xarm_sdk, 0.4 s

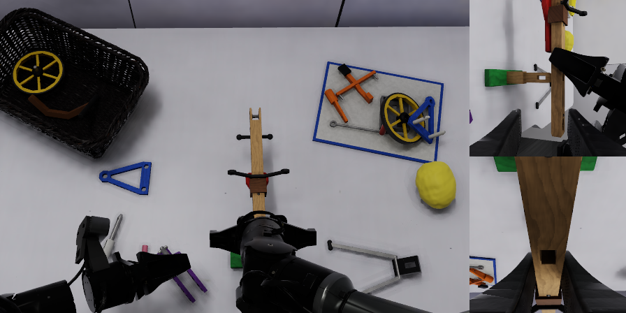R 278 -21 106, 50 2 -87, -3 100 0, 18. L 213 100 129, 36 -86 -37, -1 -40 92, 35. Camera 28 14 931, 40 0 -92, 1 -100 0
right.set_servo_cartesian([277.5, -21.1, 106.1, 179.8, 30.1, -178.4])
right.set_gripper_position(151)
left.set_servo_cartesian([212.7, 100.3, 129.1, 111.9, -9.0, 19.1])
left.set_gripper_position(299)

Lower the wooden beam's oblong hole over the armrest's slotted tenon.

right.set_servo_cartesian([275.0, -23.1, 97.3, 180.5, 29.5, -178.2])
right.set_gripper_position(0)
left.set_servo_cartesian([212.8, 100.5, 129.1, 111.9, -9.0, 19.1])
